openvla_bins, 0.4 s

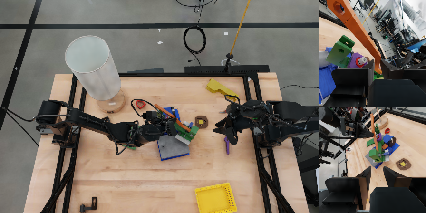R 225 84 872, -75 26 61, 39 -56 73, 27. L 55 56 925, 76 -38 53, 58 1 -81, 12. Camera 1049, -1 -40 -92

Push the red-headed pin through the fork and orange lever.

128 128 128 128 128 128 87 130 128 129 128 128 126 0
